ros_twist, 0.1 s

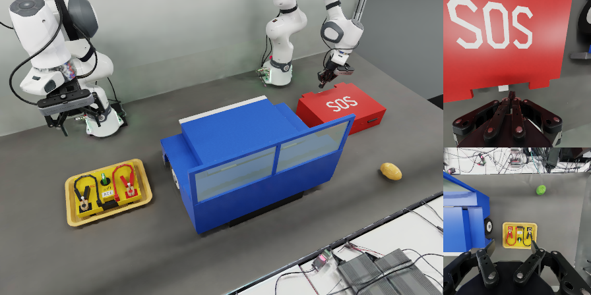R 567 -555 480, 2 1 -100, 1 -100 -1, 84. L 282 602 128, -11 -22 -97, 1 -97 23, 0. Camera 1335 -459 1077, -64 29 -71, 41 91 0

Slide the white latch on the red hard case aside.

right_twist: {linear: {x: 0.000, y: 0.000, z: 0.000}, angular: {x: 0.00, y: 0.00, z: 0.00}}
right_gripper: {position: 0.085}
left_twist: {linear: {x: 0.004, y: 0.001, z: -0.001}, angular: {x: 0.00, y: 0.00, z: 0.00}}
left_gripper: {position: 0.000}
